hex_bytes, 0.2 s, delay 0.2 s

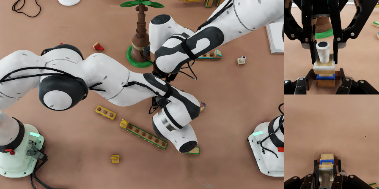R 75 988 470, 8 96 -26, 98 -2 22, 31. L 79 1030 459, -19 50 85, 98 -1 22, 54. Camera 1048, -2 92 40, 100 2 0

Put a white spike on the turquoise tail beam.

7F57F67BD8028067F6FFF800800800800800800D91
